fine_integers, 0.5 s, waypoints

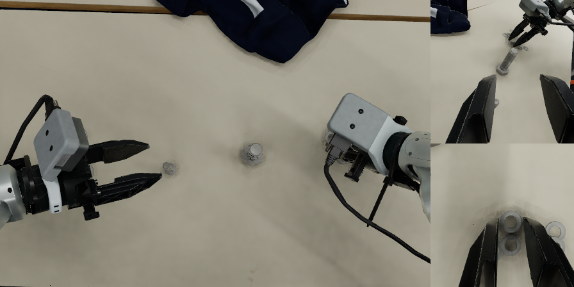R 331 -157 17, 29 48 -83, 85 -53 -1, 18. L 295 90 128, 23 -92 -31, -83 -36 44, 36. Camera 241 10 683, 13 0 -99, -3 -100 0
33054,-15679,1698,-24136,-13252,-7315,1838,29466,9005,12793,18197,-8194,8969,3560

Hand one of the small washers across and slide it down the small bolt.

31221,-11907,12335,-18461,-13257,-13310,0,31206,5801,14663,15510,-4698,6319,3579
